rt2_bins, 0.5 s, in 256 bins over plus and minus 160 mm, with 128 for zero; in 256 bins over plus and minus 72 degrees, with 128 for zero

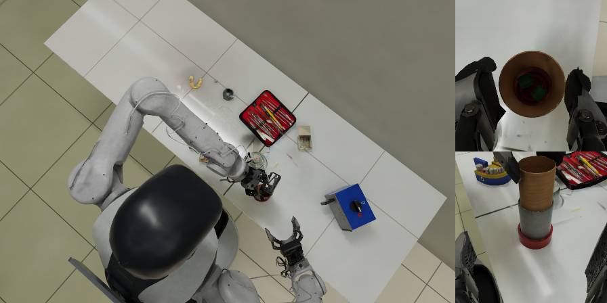R 268 -263 158, 47 88 -10, 88 -47 0, 104. L 329 -153 157, 13 -75 -65, -98 -18 1, 57. Camera 172 -92 1348, 15 12 -98, 64 -77 0

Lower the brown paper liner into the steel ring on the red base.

0 128 128 128 128 128 128 33 128 127 118 128 128 128 146
